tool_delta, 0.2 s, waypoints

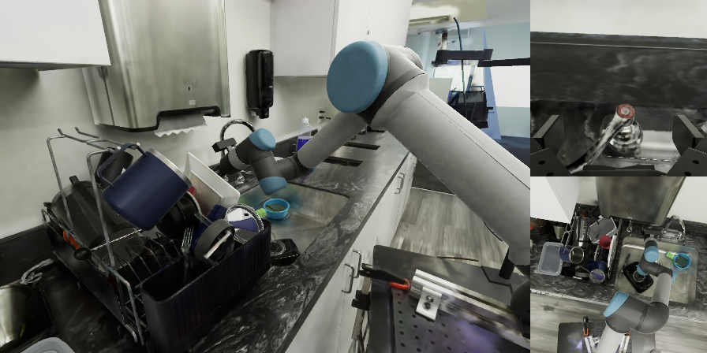R -201 332 874, -69 60 42, 52 0 86, 82. Camera 432, 0 35 94, 100 1 0

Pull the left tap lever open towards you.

R494504495501499500501
